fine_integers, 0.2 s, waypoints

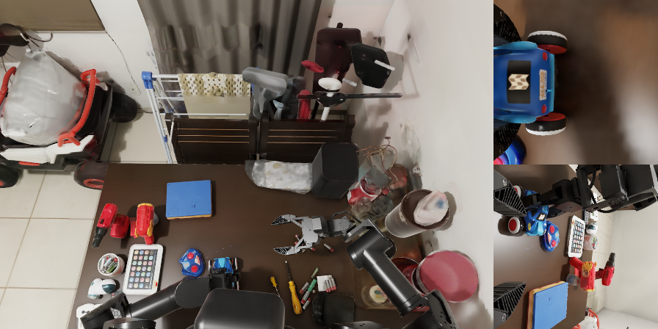R 346 -95 228, -5 92 -39, 99 9 9, 79. L 237 93 42, 26 3 -97, -12 99 0, 76. Camera 72 -22 1327, 45 2 -89, 2 -100 -2
34644,-9504,22757,-13916,-16136,-10135,7941,23731,9347,4231,-1712,28764,260,7580

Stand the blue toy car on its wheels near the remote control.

34646,-9475,22766,-13933,-16121,-10115,7948,23738,9526,4033,-1769,28751,308,3459
